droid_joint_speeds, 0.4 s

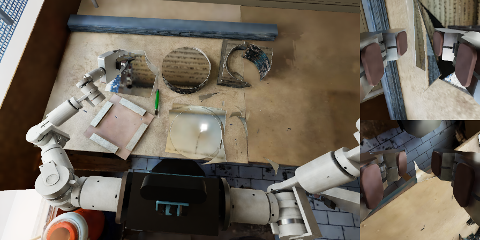R joints -114 -69 -6 -102 32 -92 -86, 83 -588 124, 20 43 -88, 42 78 48, 51. L joints 24 47 -22 -94 -38 54 44, 819 414 41, 79 -15 -60, -59 12 -80, 51. Camera 68 -9 1088, 31 2 -95, 8 -100 1

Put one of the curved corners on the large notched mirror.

[0.00, 0.00, 0.00, 0.00, 0.00, 0.00, 0.00, 0.50, -0.21, 0.00, 0.01, -0.02, -0.36, 0.33, 0.13, 0.50]
